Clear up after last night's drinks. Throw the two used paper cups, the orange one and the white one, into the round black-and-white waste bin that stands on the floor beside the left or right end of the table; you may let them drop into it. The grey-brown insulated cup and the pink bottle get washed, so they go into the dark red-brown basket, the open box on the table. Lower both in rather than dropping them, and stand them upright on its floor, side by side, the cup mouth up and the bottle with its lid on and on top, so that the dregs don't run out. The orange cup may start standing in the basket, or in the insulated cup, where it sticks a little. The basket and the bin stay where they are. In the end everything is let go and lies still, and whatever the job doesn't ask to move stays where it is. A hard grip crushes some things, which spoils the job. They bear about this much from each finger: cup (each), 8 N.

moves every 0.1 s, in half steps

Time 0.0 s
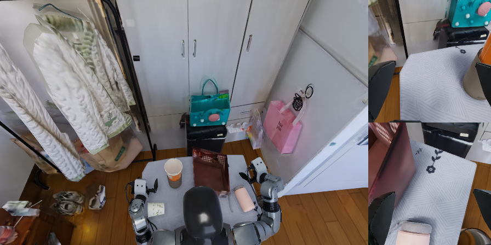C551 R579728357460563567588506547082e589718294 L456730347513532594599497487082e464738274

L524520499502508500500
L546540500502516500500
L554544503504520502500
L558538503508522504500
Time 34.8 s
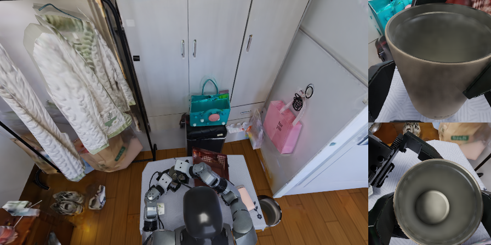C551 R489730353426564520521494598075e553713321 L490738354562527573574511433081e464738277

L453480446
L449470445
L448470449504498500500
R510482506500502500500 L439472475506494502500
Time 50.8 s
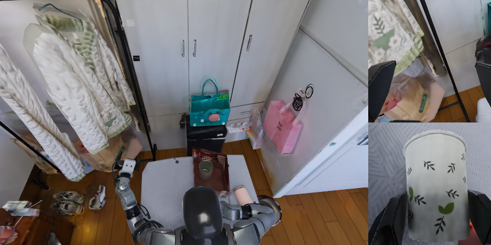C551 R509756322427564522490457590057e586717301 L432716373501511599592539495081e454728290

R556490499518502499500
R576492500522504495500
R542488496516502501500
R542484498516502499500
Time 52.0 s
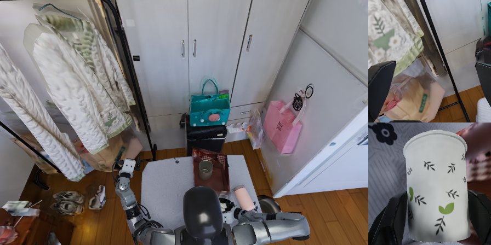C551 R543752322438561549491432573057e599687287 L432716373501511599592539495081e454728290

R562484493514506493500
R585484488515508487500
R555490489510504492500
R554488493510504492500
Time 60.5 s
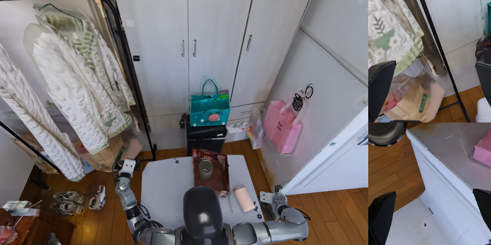C551 R627762336538582543510450586081e599690287 L432716373501511599592539495081e454729290

R454496506516522543500
R456496504516522543500
R458496504516520545500
R458494506516520545500
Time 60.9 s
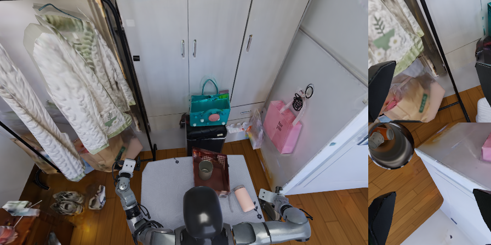C551 R622762335525586544534449579081e599686286 L432716373501511599592539495081e454729290

R462492506516520545500
R464490504516520543500
R466490502516520545500
R464490498516520545500
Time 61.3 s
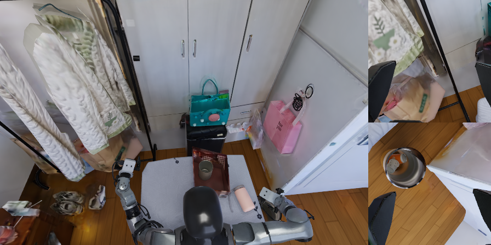C551 R617761333510587547555455570081e599683285 L432716373501511599592539495081e454729290

R466488496516518545500
R462488490516518545500
R463490482516518545500
R455494472516520545500
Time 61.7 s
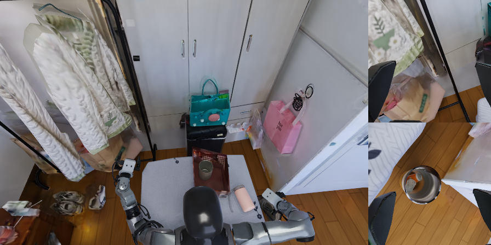C551 R612760329495585553572467561081e598681284 L432716373501511599592539495081e454729290

R452494466516522543500
R442494455514522541500
R436494451512522541500
R450494462509518530500
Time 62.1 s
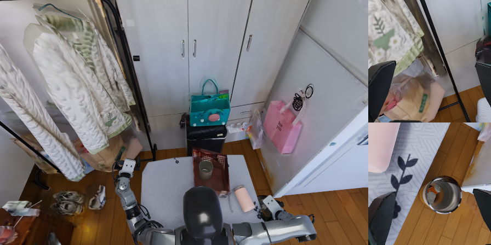C551 R603759321483579559584480550081e598679284 L432716373501511599592539495081e454729290

R446486467509520528500
R440482467507520526500
R440482467505520526500
R427466470503524528500
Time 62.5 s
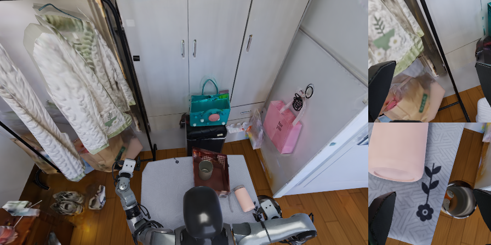C551 R594756317480573565591489541081e597677285 L432716373501511599592539495081e454729290

R411450470500526532500
R429464475499520526500
R463484484501514516500
R488498489500508508500
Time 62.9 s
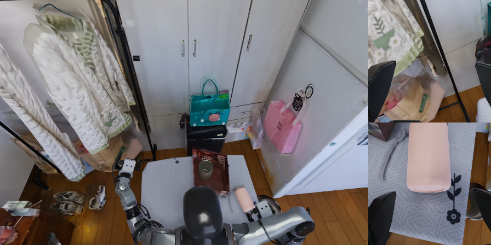C551 R585750315478570567594498534081e595674288 L432716373501511599592539495081e454729290

R492500490498506506500e500506504
R494502490498504506500
R494500496500504504500
R494496506
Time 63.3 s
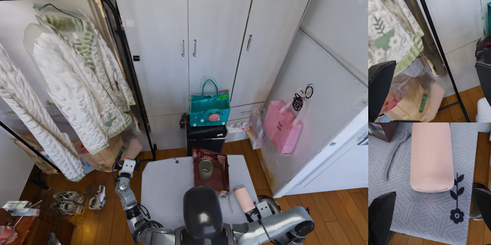C551 R584750315477570568595500533081e595674288 L432716373501511599592539495081e454729290

R500502494
R500502492
R500502496
hold
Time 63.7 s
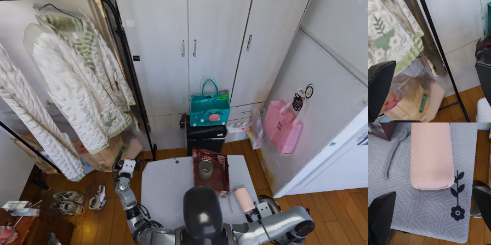C551 R584750314477570567595500532081e595675288 L432716373501511599592539495081e454729290

hold
hold
hold
R497520516
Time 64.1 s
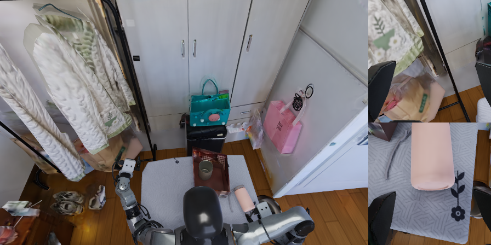C551 R584751314477570567595500532081e596675288 L432716373501511599592539495081e454729290

R493536530
R495534530500502500500
R495530526
R497528526
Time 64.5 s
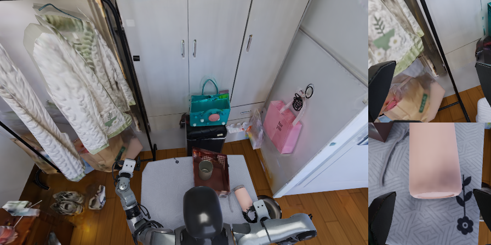C551 R582756318478570567595501530081e598678284 L432716373501511599592539495081e454729290

R495526526
R499518520
R499514516
R499512518
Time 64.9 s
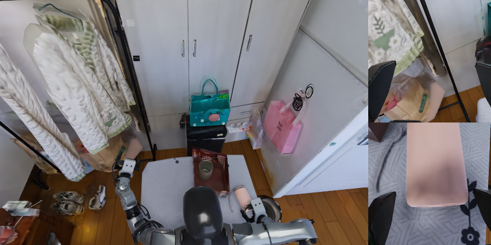C551 R582760321478571567595501530081e599682281 L432716373501511599592539495081e454729290

R497510518
R497510518
R497508516
R497508518
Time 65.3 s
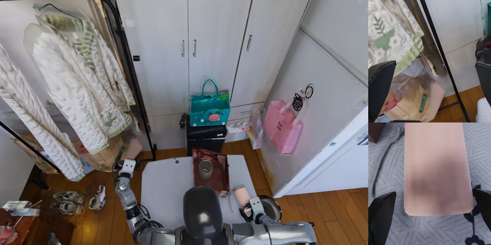C551 R581762323478571567595501530081e600684280 L432716373501511599592539495081e454729290

R499504514502498500494
R500500510502498500494
R500498508502500500487
R500496510504500500487
